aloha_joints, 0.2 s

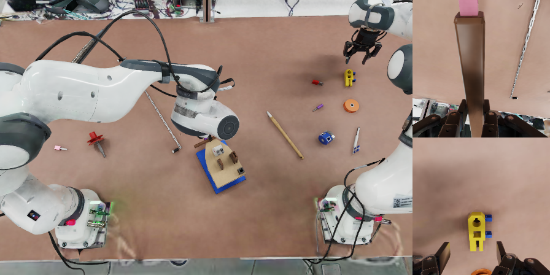R joints -3 39 -11 -88 -1 112 1, 620 -675 95, -28 -9 -96, -17 -98 14, 63. L joints -35 20 -35 -115 63 109 51, 380 72 209, 64 31 -70, -43 90 -1, 22. Camera -85 18 1042, 34 0 -94, -1 -100 -1
[-0.614, 0.343, -0.606, -2.015, 1.094, 1.901, 0.884, 0.26, -0.044, 0.682, -0.185, -1.527, -0.017, 1.955, 0.012, 0.75]

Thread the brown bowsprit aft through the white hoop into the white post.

[-0.604, 0.341, -0.612, -2.011, 1.093, 1.903, 0.890, 0.00, -0.044, 0.682, -0.185, -1.527, -0.017, 1.955, 0.012, 0.75]
